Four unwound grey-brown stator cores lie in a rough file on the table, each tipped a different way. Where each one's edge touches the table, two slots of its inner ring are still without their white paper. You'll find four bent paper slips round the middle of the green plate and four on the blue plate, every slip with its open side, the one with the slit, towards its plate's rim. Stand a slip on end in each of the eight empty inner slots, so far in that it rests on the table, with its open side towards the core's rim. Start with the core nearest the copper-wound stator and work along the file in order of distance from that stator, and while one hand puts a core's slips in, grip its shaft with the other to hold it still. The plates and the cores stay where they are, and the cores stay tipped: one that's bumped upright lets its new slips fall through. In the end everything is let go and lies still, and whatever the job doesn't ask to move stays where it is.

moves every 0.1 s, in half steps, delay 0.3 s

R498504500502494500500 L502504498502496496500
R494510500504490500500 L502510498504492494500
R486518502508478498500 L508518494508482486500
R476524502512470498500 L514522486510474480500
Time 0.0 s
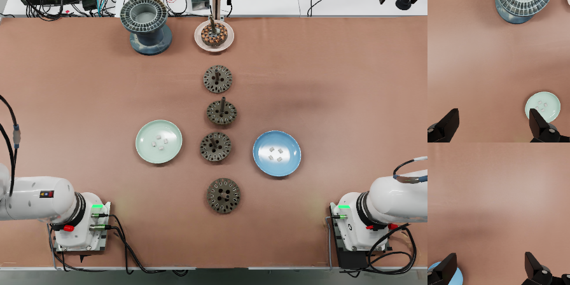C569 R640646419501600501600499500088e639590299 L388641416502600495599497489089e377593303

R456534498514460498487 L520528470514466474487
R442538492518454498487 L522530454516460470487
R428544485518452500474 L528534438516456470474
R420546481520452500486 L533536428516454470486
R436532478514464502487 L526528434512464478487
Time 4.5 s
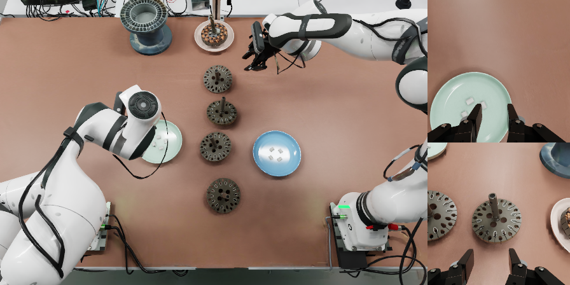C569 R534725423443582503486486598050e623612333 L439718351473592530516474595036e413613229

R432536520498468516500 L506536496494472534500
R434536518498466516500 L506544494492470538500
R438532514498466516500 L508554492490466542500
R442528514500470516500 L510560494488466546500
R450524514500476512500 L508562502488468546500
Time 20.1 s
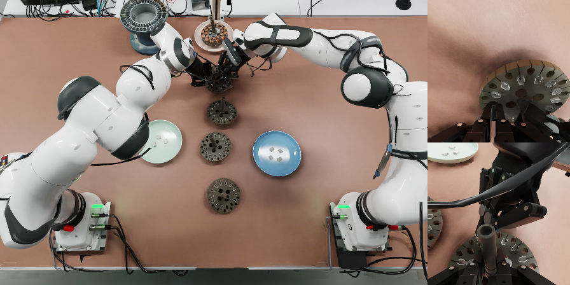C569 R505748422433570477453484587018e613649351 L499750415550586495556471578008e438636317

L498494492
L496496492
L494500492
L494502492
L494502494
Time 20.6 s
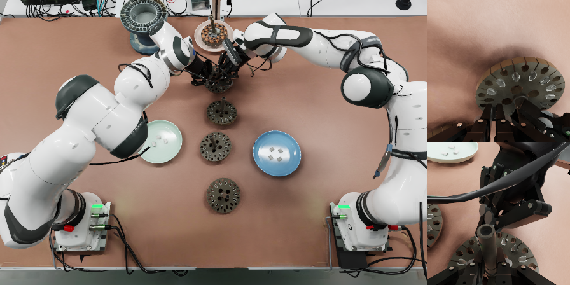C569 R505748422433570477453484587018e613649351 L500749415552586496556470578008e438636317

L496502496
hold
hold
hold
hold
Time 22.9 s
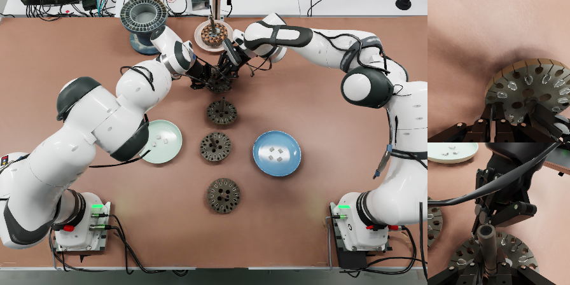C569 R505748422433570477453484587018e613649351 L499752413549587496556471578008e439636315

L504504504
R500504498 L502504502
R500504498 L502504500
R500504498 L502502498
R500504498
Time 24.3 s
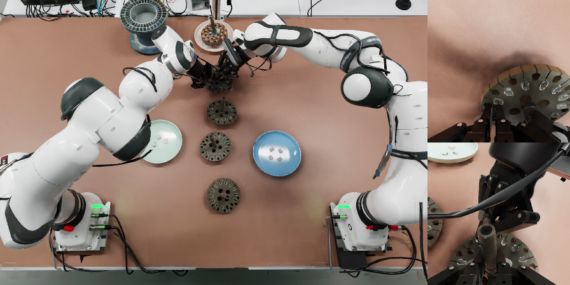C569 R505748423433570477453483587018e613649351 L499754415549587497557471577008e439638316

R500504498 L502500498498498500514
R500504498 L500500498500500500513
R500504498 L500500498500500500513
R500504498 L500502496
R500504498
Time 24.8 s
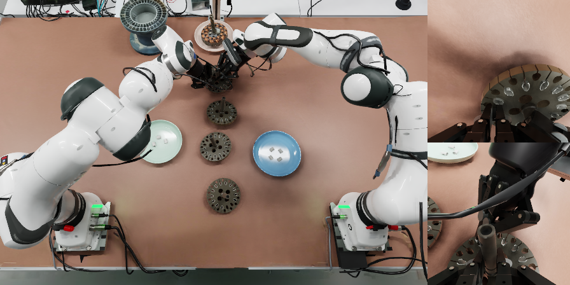C569 R505748423433570477453483587018e613649351 L499754415549587497556471578013e439638317

R500504498
R500504498
R500504498
R500504498
R500504498
R500504498
R500504498
R500504498
R500504498
R500504498
R500504498
R500504498
R500504498
R500504498
R500504498 L494488494
R500504498 L492476490
R500504498 L486460486
R500504498 L480444484
R500504498 L468430474496502500500
R500504498 L460420460492506498500
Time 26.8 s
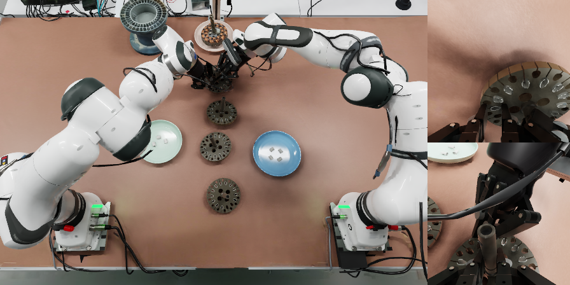C569 R505748423433570477453483587018e613649351 L500753414549587497556471577021e439638316

R500504498 L446416440486514496512
R500504498 L433418424482520496512
R500504498 L437430428484520496511
R500504498 L433438420484522496500
R500504498 L431446412484524496500
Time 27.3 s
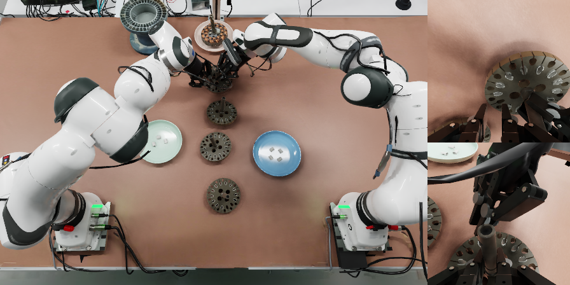C569 R505748423433570477453483587018e613649351 L497746411549587493558473577027e438633314

R500504498 L425450403484528496500
R500504498 L437456420488522496500
R500504498 L437456418488522496500
R500504498 L435458412486524496500
R500504498 L429458399484526498500
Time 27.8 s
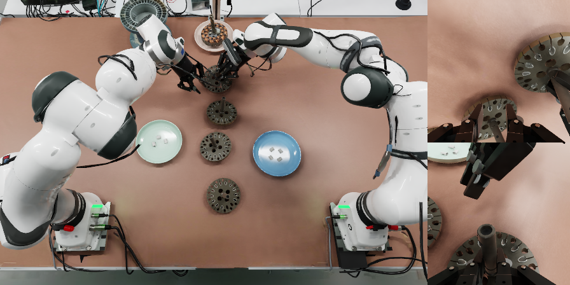C569 R505748423433570477453483587018e613649351 L488739400550584479567479572033e433624312

R500504498 L439462418488520498500
R500504498 L439464416488522496500
R500504498 L435466410486524496500
R500504498 L427466397484526496500
R500504498 L439468418486522498500
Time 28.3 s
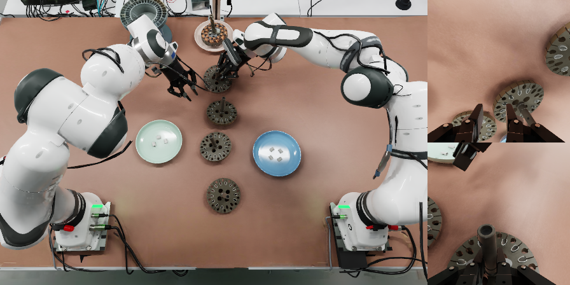C569 R505748423433570477453483587018e613649351 L480736389548581467574484565033e430619311

R500504498 L439470414486522498500
R500504498 L437472408484524498500
R500504498 L429474397482528496500
R500504498 L441476416486522496500
R500504498 L439480416486524496500
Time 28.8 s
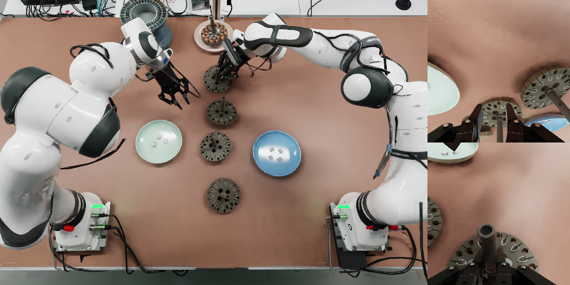C569 R505748423433570477453483587018e613649351 L471734377543578455581489558033e427615309

R500504498 L437482410484526498500
R500504498 L431486400482530498500
R500504498 L431494402480532498500
R500504498 L437498412480530498500e500496496
R500504498 L445502424482528498500e504502498
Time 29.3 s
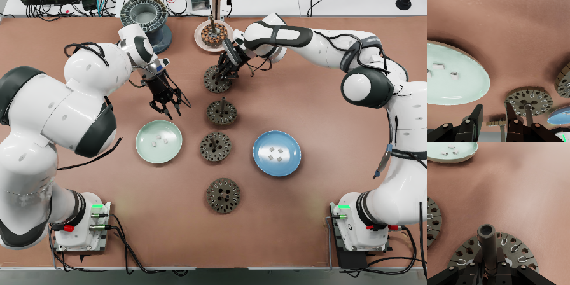C569 R505748423433570477453483587018e613649351 L463735364537573442588494548033e426614309

R500504498 L454512440484524500500
R500504498 L458522454488522502500
R500504498 L464526462490522504500
R500504498 L466524470490520502500
R500504498 L470516478492518502500
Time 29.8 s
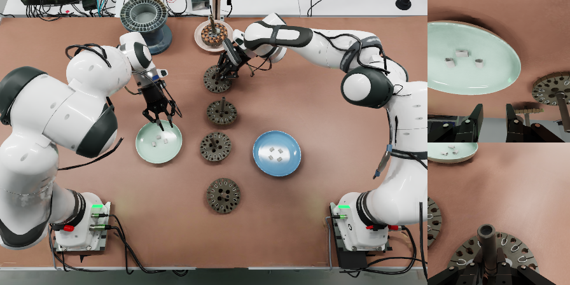C569 R505748423433570477453483587018e613649351 L456736352530566431593497537033e426615309

R500504498 L472512488494514500500
R500504498 L476510494494512500500
R500504498 L478510496496510500500
R500504498 L478510496496510500500
R500504498 L480506496496510498500
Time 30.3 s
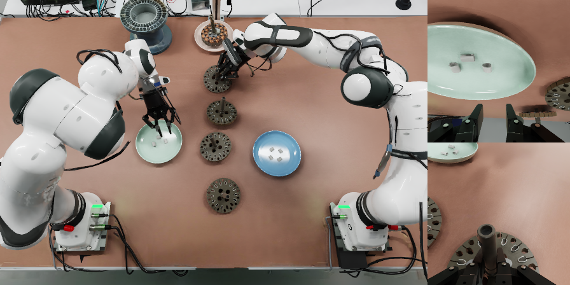C569 R505748423433570477453483587018e613649351 L454741348525565428595500532033e429618310

R500504498 L482502498496508498500
R500504498 L484500498496508498500
R500504498 L484496498496508498500
R500504498 L484496498496508498500
R500504498 L484496498496508498500
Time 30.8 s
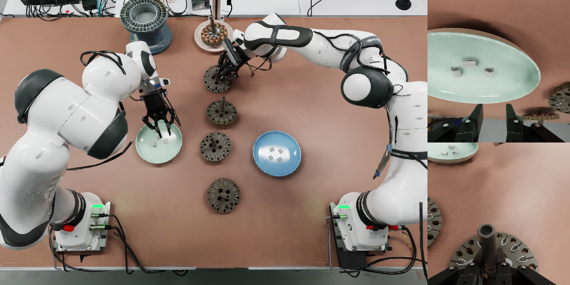C569 R505748423433570477453483587018e613649351 L453743348524564427595500531033e430619310

R500504498 L484496498496508500500
R500504498 L488496498498506500500
R500504498 L494498500
R500504498
R500504498
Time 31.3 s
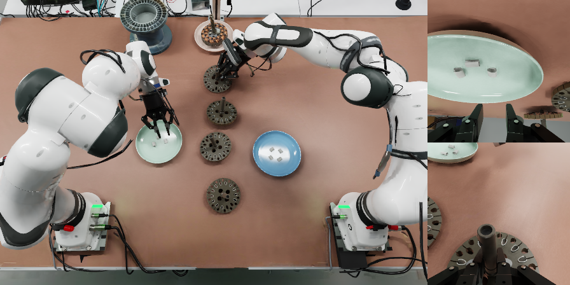C569 R505748423433570477453483587018e613649351 L452743348523563426596500529033e430620311

R500502498
R500504498
R500504498
R500504498
R500504498 L498516498500494500500
R500504498 L496534498500490500500
R500504498 L496548498500490500500
R500504498 L502556498500490498500
R500504498 L508552500502490496500
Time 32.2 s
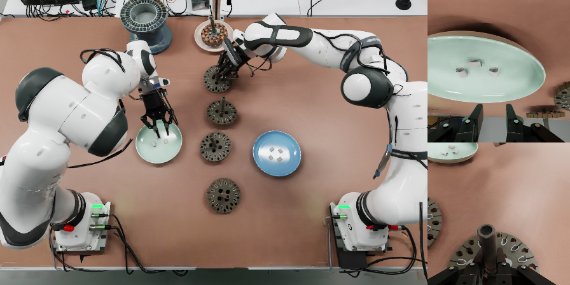C569 R505748423433570477453483587018e613649351 L451743348521563425596500528033e430620312

R500504498 L514546504504490496500
R500504498 L516538508504490496500
R500504498 L520530510504490496500
R500504498 L520526510504490494500
R500504498 L520526512504492494500
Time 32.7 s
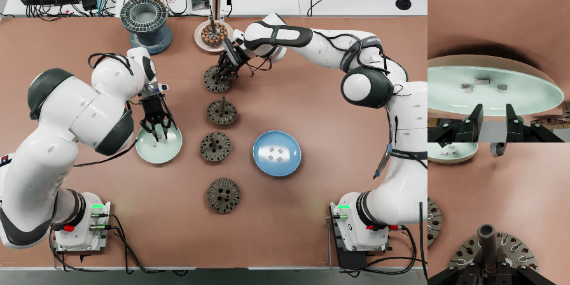C569 R505748423433570477453483587018e613649351 L448751346521562424596503528033e432624314

R500504498 L520522512504492494493
R500502498 L520520512504492494493
R500504498 L520516512504492494493
R500504498 L520514512504490494500
R500504498 L520512512504490496500
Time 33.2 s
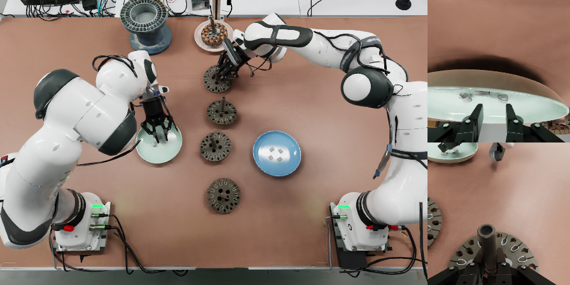C569 R505748423433570477453483587018e613649351 L448754346521562424596503528029e433626315

R500504498 L520510512504490496500
R500504498 L520510512506492496500
R500502498 L520510512506490494500
R500504498 L514510508504492496500
R500504498 L508508504
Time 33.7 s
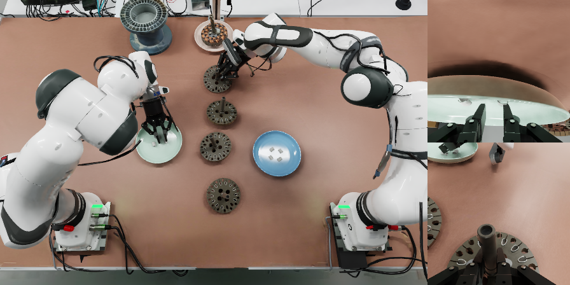C569 R505748423433570477453483587018e613649351 L448755346521562424596503529026e433627316

R500504498 L502506500
R500504498 L500504498
R500504498
R500504498
R500504496
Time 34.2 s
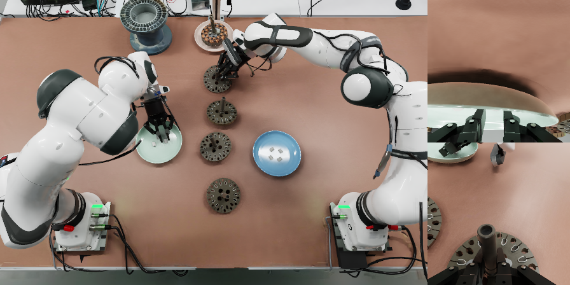C569 R505748423433570477453483587018e613649351 L451756348525563426595501532026e433628316

R500504498
R500504498
R500504498
R500502498
R500504498
R500504498
R500502498
R500504498 L500502498500500500475
R500504498 L500502498500500500475
R500504498 L500502498500500500476
R500504498 L494502496500502502492
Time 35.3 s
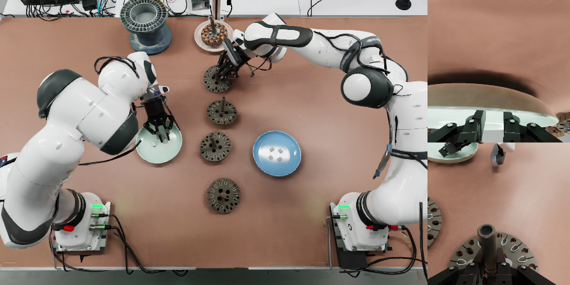C569 R505748423433570477453483587018e613649351 L451756348525563426595500532025e433628316

R500504498 L494502496500502502492
R500504498 L494502496500502502492
R500502498 L494502496
R500504498 L494502496
R500504498 L494502496
R500504498 L494502496
R500504498 L494482496
R500504498 L494464496
R500504498 L496442498504504498492
R500502498 L496422498508508492492
R500504498 L508414504516512480492
R500504498 L516414506524518470492
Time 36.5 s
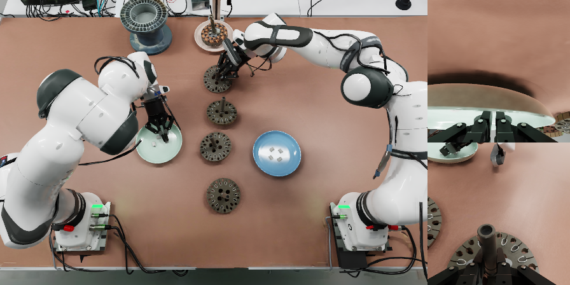C569 R505748423433570477453483587018e613649351 L451756348526563427595500533009e433627316

R500504498 L522422510530522466492
R500504498 L524432512532524464492
R500504498 L528440514532526464492
R500502498 L530444518532526464492
R500504498 L532448522532526464492
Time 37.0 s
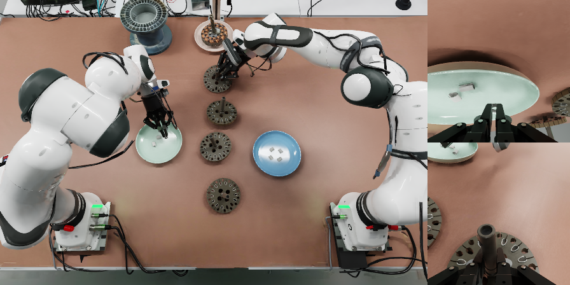C569 R505748423433570477453483587018e613649351 L452749351526569432596484522008e430620311

R500504498 L534450526534528464492e472456466
R500504498 L538452530534528466492e476462466
R500504498 L544454532534528466492
R500502498 L552456536534526466492
R500504496 L556458538534526464492
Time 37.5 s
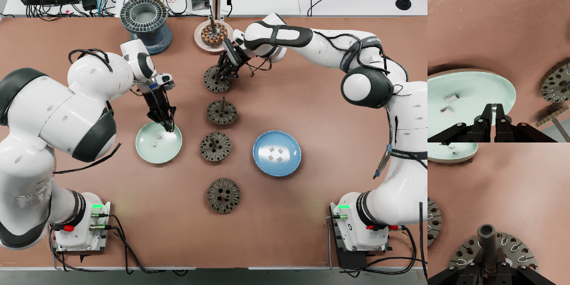C569 R505748423433570477453483587018e613649351 L457745357530577443593463498008e426613307

R500504496 L560458542534524464492
R500504498 L562458544534526464492
R500504498 L564458544534526466492
R500504496 L568458546534526466492
R500504498 L570460548536528468492
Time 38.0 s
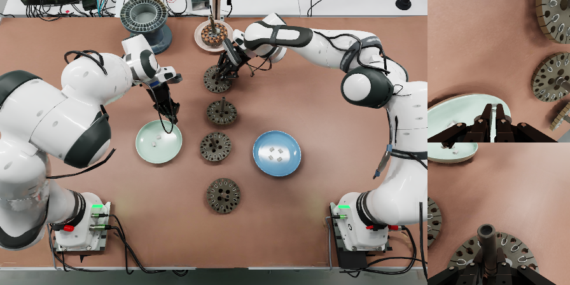C569 R505748423433570477453483587018e613649351 L462742364532583455582452469008e425610303

R500504498 L572460553536528468492
R500502498 L574460555536528470492
R500504498 L576460557536528470492
R500502498 L576462559536530472492
R500504498 L576464561538530472493
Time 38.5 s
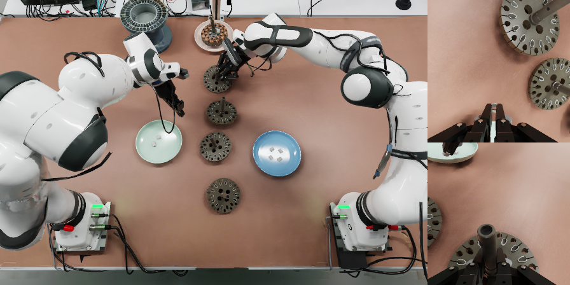C569 R505748423433570477453483587018e613649351 L470741372537587467565451442008e425609302

R500504498 L574468563538530474492
R500504496 L574472565538530476493e518514498
R500502498 L572476567538530478493e524520500
R500504498 L569480570540530480493
R500504498 L569488572542530484493
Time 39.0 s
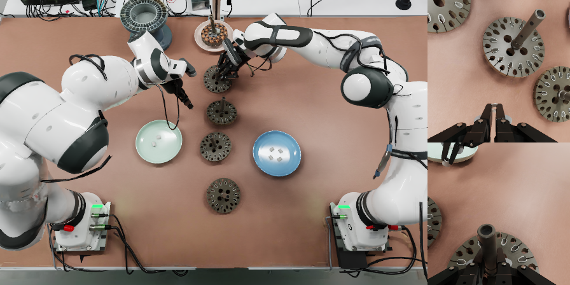C569 R505748423433570477453483587018e613649351 L479740381542588480544461419008e425610301

R500502498 L571494573542530486493
R500504496 L573496573542532486493
R500504498 L571498573542532488493
R500504498 L569500574542530488493
R500504498 L567500576542530488493
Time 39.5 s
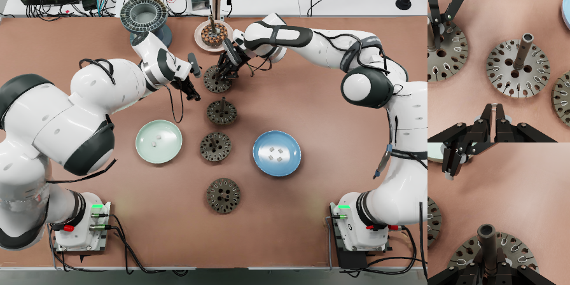C569 R505748423433570477453483587018e613649351 L487739390547588493522481404008e428612301

R500504498 L565502576542530488493
R500504498 L563504574542528488493
R500502498 L559506570540526490493
R500504496 L556506564536524490493
R500504496 L548498550526516492493
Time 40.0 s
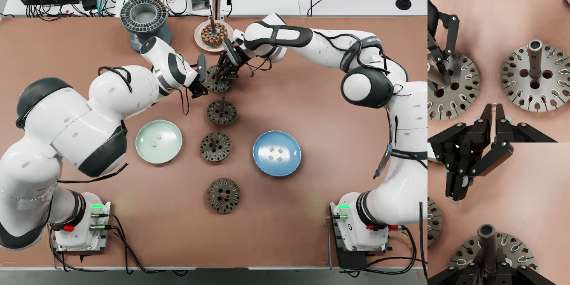C569 R505748423433570477453483587018e613649351 L495742399550586506500507400008e433618303

R500504498 L544496546520510492493e524536508
R500502498 L542494544516506492493e522534508
R500504496 L540492542514506490493
R500504496 L538490538510504492493
R500504496 L536490536508500492493
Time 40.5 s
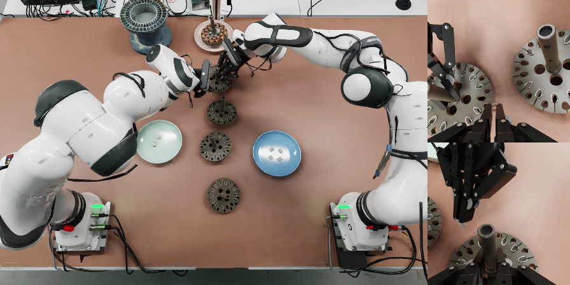C569 R505748423433570477453483587018e613649351 L498747405552584514486525404008e437623305

R500504498 L534490536504498490493
R500504496 L534490534504498490493
R500504498 L534492534504498490493
R500504498 L534488532502498490493
R500502498 L536484528502498490493
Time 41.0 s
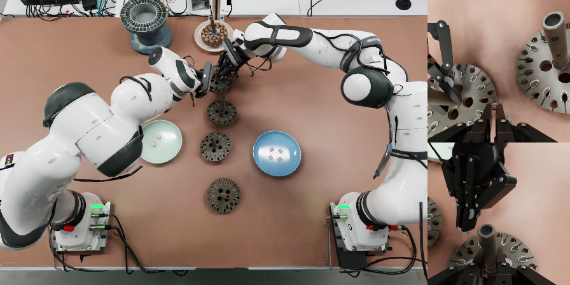C569 R505748423433570477453483587018e613649351 L500750407552584516483528406008e439626305

R500504498 L536480526502498490493
R500504496 L536476524502498488493
R500502496 L534476524502498488493
R500502498 L532476524502498488493
R500504498 L528480520500498492493
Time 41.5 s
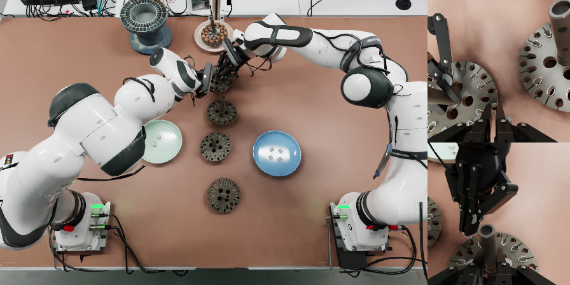C569 R505748423433570477453483587018e613649351 L500752408551584516483529406008e440628306

R500504496 L520488514
R500502498 L512494506
R500504496 L504500500
R500504498
R500504498 L498502496
